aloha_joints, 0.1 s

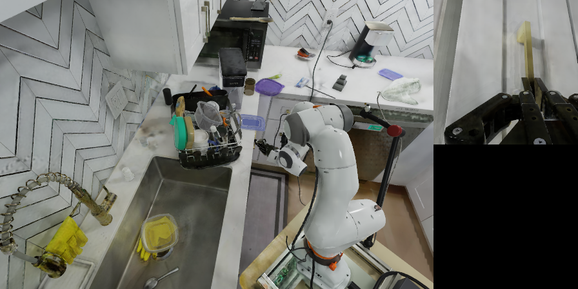R joints -24 42 -12 -127 148 107 92, 586 -285 -145, 98 -5 -21, -22 -18 -96, 11. Camera 51 477 872, 50 -42 -76, -64 -76 0
[-0.424, 0.740, -0.203, -2.212, 2.576, 1.862, 1.603, 0.12]

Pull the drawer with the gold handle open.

[-0.452, 0.739, -0.223, -2.229, 2.537, 1.834, 1.609, 0.00]
